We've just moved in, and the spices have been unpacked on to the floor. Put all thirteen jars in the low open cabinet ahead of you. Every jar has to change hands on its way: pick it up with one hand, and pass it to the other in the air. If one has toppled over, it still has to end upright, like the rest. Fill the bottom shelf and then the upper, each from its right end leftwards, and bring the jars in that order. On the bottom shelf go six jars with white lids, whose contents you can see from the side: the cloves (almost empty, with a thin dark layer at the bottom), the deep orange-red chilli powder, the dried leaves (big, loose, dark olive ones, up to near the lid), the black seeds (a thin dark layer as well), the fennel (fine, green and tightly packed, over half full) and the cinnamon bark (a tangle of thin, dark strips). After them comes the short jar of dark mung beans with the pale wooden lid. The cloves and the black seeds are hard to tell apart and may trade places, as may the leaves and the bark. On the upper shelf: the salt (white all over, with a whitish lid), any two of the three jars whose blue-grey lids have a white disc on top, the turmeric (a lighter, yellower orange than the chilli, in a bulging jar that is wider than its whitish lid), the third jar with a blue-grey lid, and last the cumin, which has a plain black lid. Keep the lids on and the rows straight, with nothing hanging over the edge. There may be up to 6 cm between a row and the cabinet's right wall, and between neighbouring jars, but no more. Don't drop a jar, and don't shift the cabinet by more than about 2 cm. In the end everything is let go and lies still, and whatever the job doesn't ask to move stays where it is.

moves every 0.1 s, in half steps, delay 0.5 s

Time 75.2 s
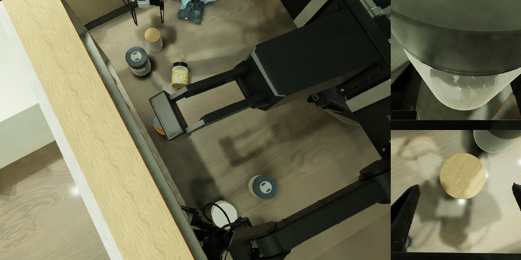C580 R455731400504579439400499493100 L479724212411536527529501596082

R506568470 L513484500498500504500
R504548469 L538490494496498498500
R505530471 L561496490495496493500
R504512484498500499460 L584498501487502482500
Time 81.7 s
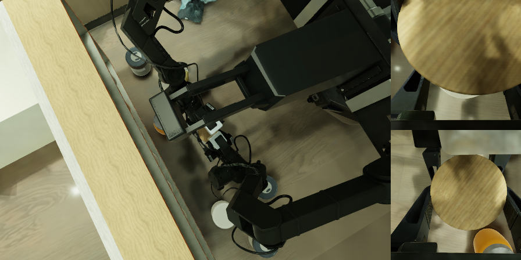C580 R512707284537580453422500438067 L508719286446552566577501563065

R499502502500500500526
R498504504502500501507 L496494500
R492504512 L504490491503498504490
R485500517498500499500 L512486484504498504490
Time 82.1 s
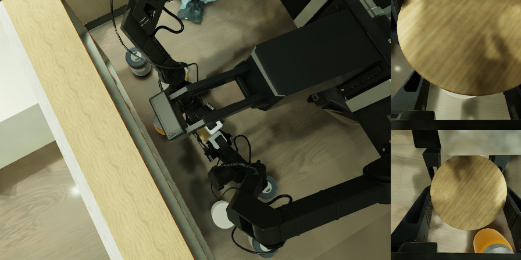C580 R512707283538580453422500438074 L508720286446553565577501563065

R470492539491508496500 L531488455504488497490
R458488557487512494500 L542488434504480493490
R464484565478520489500 L547486401500464482490
R476480557468528484500 L545486377497452470490
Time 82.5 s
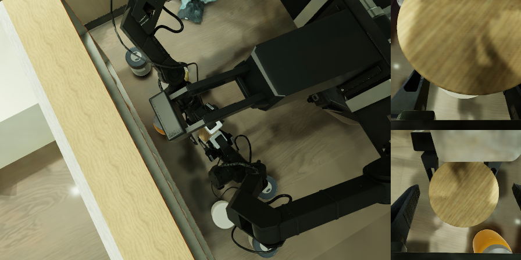C580 R511706283538579452422500438100 L509720286446552566577501563065

R496484554465528480500 L534482367494444468490
R506486546465526480500 L525482365494440468490
R512492535472520484500 L514488364494438472490
R512496526479516488500 L505492360491436478490
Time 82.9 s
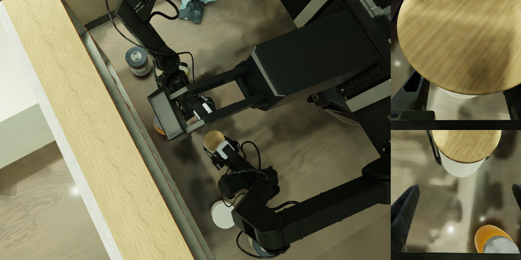C580 R505702290538569438416498446100 L516718273440554558566494574065

R512502517488510492500 L488496358490436488490
R509504513494504495500 L477502357489438495490
R505504507 L457512361486446506490
R502506505 L442514364482454513490
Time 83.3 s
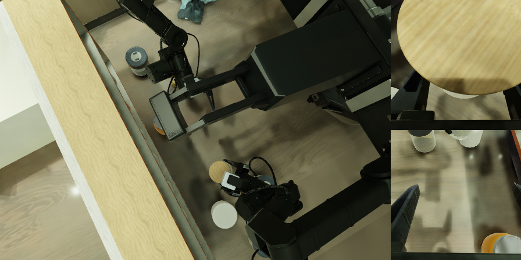C580 R504697297532544416407498463100 L521716247436570530527484595065

R502506505 L436520381481468520490
R500504504 L435524396482478522490
R501504503 L441522417483486521490
L447516431484492519490
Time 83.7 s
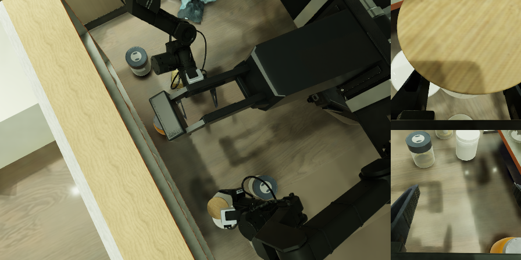C580 R505696298530536412405499468100 L517717220433575499483487598065

L447510440485496517490
L446510442484498514490
L455512451486498511490
L462516459488498507490
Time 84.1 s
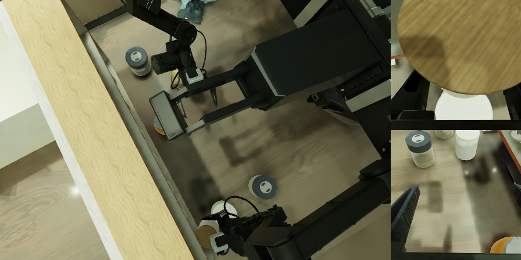C580 R505696299530536412405500468100 L506722201426565481469493595065

L476514472491500505490
L486510479494500504490
L494504486
L500504491
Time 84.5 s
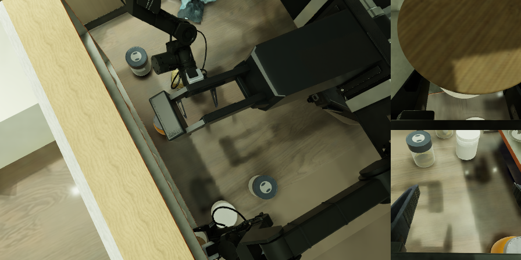C580 R505696299530536412405500468100 L496726191421556475468497595065

L504504493
L504502493
L504502493
L504502493
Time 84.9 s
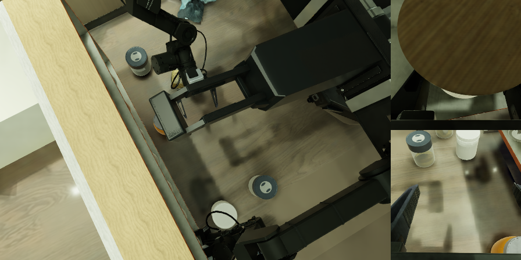C580 R505696299530536412405500468100 L493728188420553473468500595065

L502502496
L502502496
hold
L501500498500498500519
L503500499501498498519
L502500501501500498514
L503500504
L511496505
L519494507502498496500
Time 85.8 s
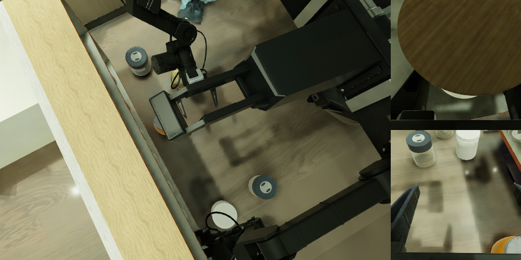C580 R505696299530536412405500468100 L493728187420553473468501595068

L539490515504498491500
L554486522504498487500
L573490532506500479500
L588496539509502473500
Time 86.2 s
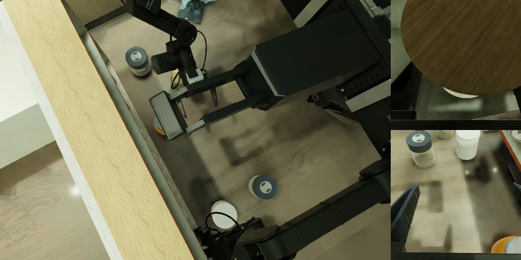C580 R505696299530536412405500468100 L494728187420553472468501595082

L599500549510516467519
L603500553508528462519
L588504548506542465510
L571504542505554471500
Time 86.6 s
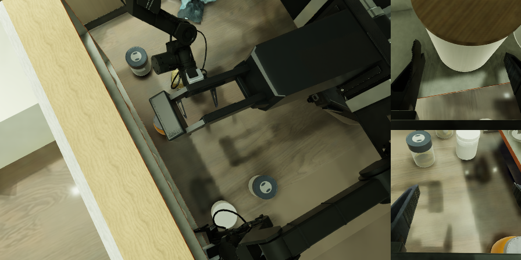C580 R505696299530536412405500468100 L503726191425561473467501594082

L549508531503560479500
L534508526503562486500
L516508517501564494500
L505508512502564496500
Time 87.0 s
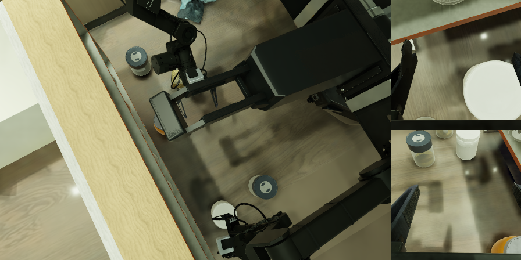C580 R505696299530536412405500468100 L521727201438578490487503599100

L499506506502554501500
L494504504503544504500
L495502502501528503500
L496502500502516501500
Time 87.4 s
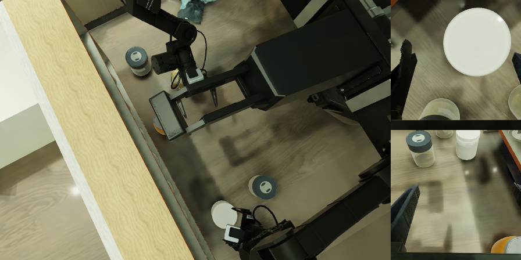C580 R505696299530536412405500468100 L530729208449584518534501594100

L499502502502508501500
hold
hold
L503502504
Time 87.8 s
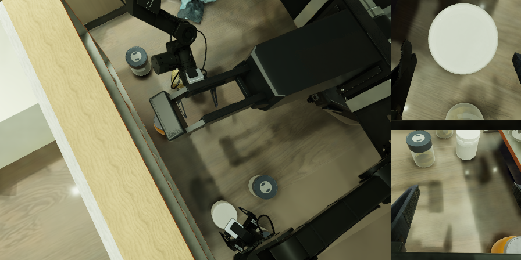C580 R505696299530536412405500468100 L529730209457584533563502578100

hold
hold
hold
hold
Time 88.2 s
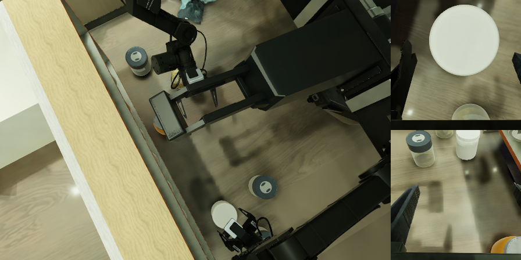C580 R505696299530536412405500468100 L529730209458584535566501575100

L499510502
L497520501
L496530503
L494534504
L494536504
L494538504
L490536506
L488536507
L484532510
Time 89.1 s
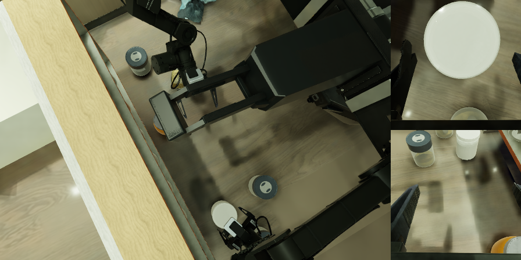C580 R505696299530536412405500468100 L529735210458583536566501575100

L484532510
L483524512
L486518511
L490508506500500500469
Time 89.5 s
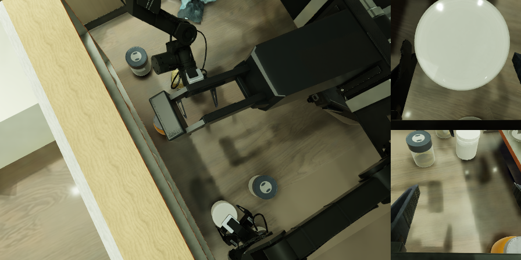C580 R505696299530536412405500468100 L528742211458583536566501575100

L495502502501500498469
L500500500501498498478
L500500500501498498479
L500500500500500500479
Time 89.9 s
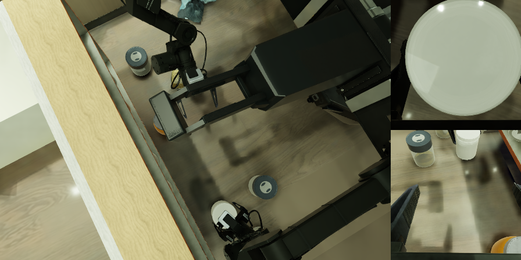C580 R505696299530536412405500468100 L525747214458583536566502575100

hold
L498490508
L496480516501502498490
L489460541501508498490
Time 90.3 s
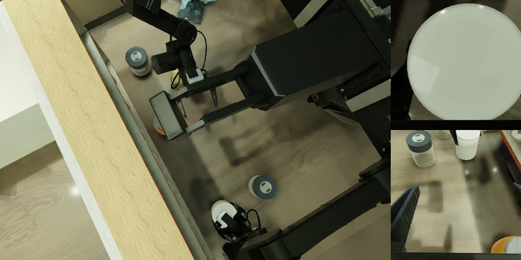C580 R505696299530536412405500468100 L525747214458583536566501575091

L479440561500514500490
L464416587502520505490
L459406600502522505490
L462402613503522504490
L466402615504522504490
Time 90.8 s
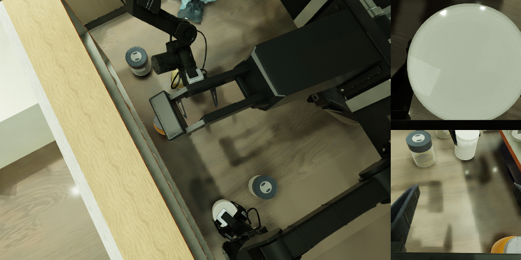C580 R505696299530536412405500468100 L526746217462585536567499574091

L465402616506524505490
L465404616506524505490
L465404616506524505490
L463402616507522508490
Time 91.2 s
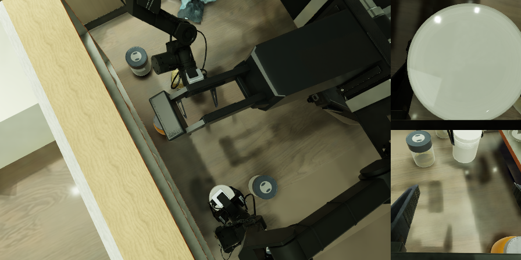C580 R505696299530536412405500468100 L520731235468586540577499564091

L462404613507522508490
L463406611507522508490
L468422596507518508490
L475436581508514506490
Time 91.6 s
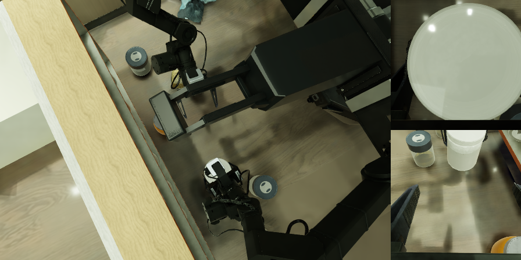C580 R505696299530536412405500468100 L516715258476586545586497550091

L483456552503508504490
L485468535503504504490
L488482514
L491488505
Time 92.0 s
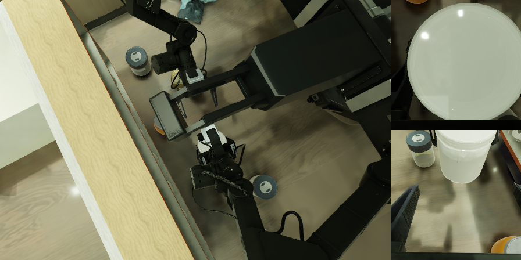C580 R505696299530536412405500468100 L511699279481585550593499537091

L493492501
L494492499
L494492499
L493492501
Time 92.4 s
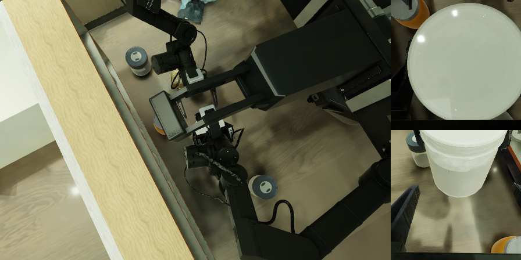C580 R505696299530536412405500468100 L510694287483584551595500532091

L494492499
L496496498
hold
hold
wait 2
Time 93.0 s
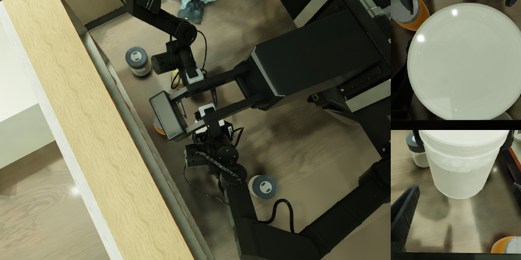C580 R505696299530536412405500468100 L509694287483584551595500532091

R504506493
R506510483
R512514470
R515514461
R516514459
R516514459
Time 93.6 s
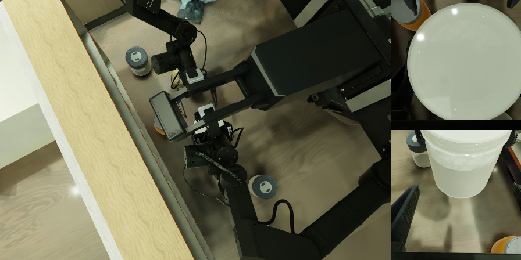C580 R506697299530537412405500468100 L509693287482584551595501532091

R514514458
R514514458
R511512463496500498500
R508508470
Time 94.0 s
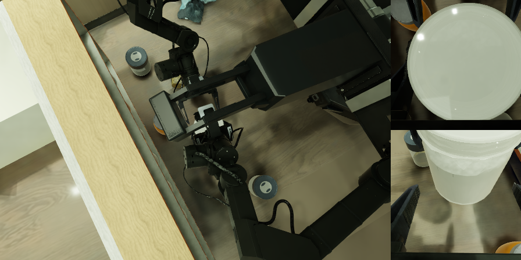C580 R508701293530538412405501468100 L509693287482584551595501533091

R504502482497502501468
R503498490497500501468
R503496495498500499481
R503496495498500499483
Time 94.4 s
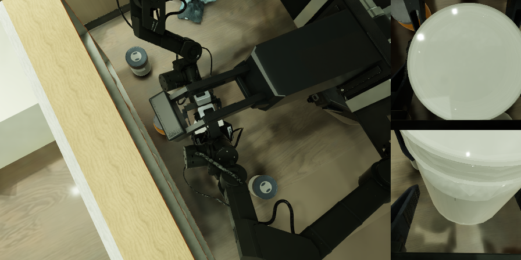C580 R511704286530537412405501468100 L509693287482584551595501533091

R502496496498500499483
R502496496498500499483
R502496496
R502496496
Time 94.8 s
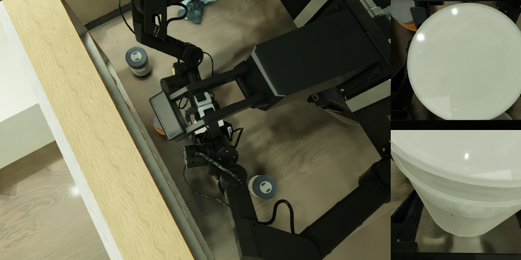C580 R511705284529537412405500468087 L509693287482584551595501532091

R502496496
R501496498
R501496498 L499500502500500500514
L499498502500500500511
L500498500500500500509
R498496499 L502502496
R493490510496500500490 L509506487
R489484522493500501490 L514508476
R480482539491502500490 L521510457497498496500
R476484548491504500490 L527514446
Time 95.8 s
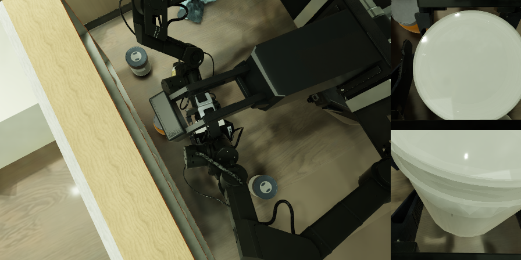C580 R512705284530537412405501468087 L509693287481583552595501532100

R460474563495510502490 L537520420497494496500
R446462574496516503490 L548528403496492496500
R419446578501528503490 L561538381492486494500
R401436578507536504490 L569546369492484494500
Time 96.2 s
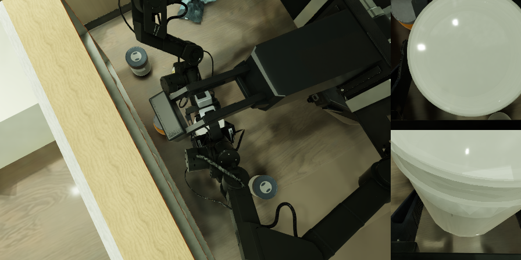C580 R511702287530532410405500468087 L510693284481583553594500534100

R388430572509542504490 L578554365490482493500
R382428567509546504490 L579558363487480491500
R379432560510550507490 L583560365487480491500
R374434556512554508490 L584560366487480491500
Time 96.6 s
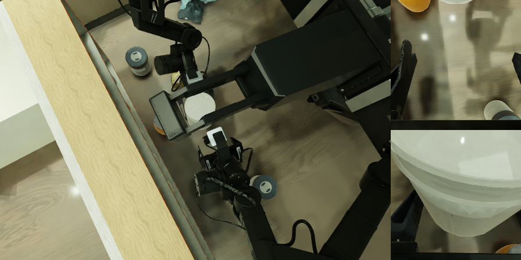C580 R501695300520529406402501479087 L517697267478582553592499540100

R369438553509558509490 L586560366487480491500
R365440552506558510490 L589562370489478490500
R360452549504560511490 L591562371493478492500
R359458546503562513490 L591560371496478494500
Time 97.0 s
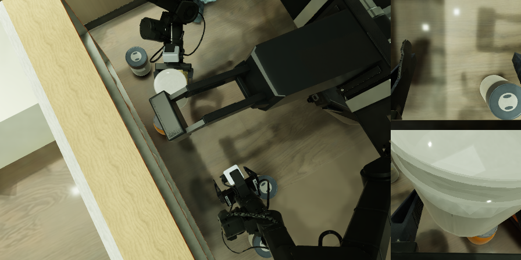C580 R478682312490535407401503511087 L530706242472583548586499551100

R358476543501562512490 L591560371497476496500
R356486543497562510490 L587558369498478499500
R370502536498554508490 L578550387500482500500
R387512531501546507490 L568542402500484500500
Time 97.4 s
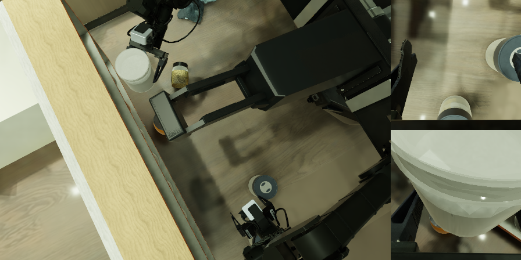C580 R453672322454539420414502551087 L544716218467585541579501561100

R413514522502534505490 L547528432500490500500
R435514515501526503490 L532520453
R458510508501516503490 L516510477
R473506505500508504490 L508504488
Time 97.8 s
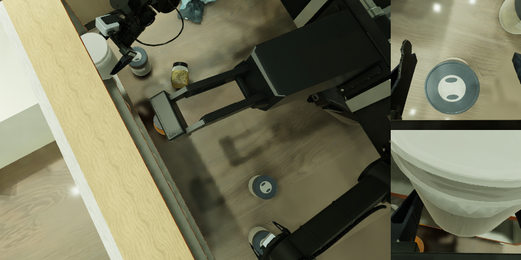C580 R427672330425538446443502582087 L559726195460584538569500572100

R488504507 L507500495
R494502508 L507500495
R494502508 L506502496
R494502508 L506502496
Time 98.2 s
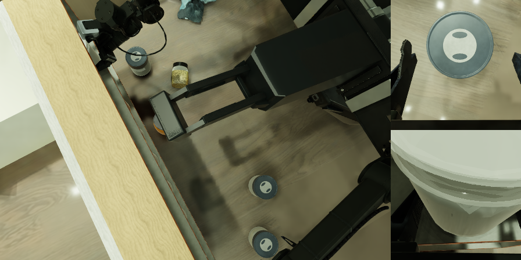C580 R414676333416539461458501591087 L565730186458583537567501574100

R496502509 L504502496
R496502509 L504500497
R496502507
R497502505
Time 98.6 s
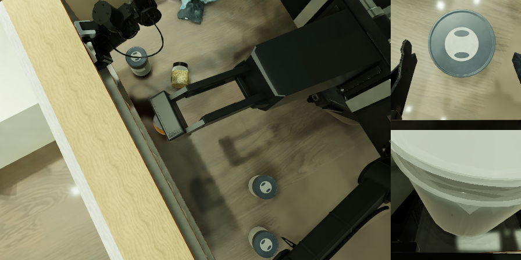C580 R413676333416538461459502591087 L565730185458583537567501574100

R498502504
hold
hold
hold
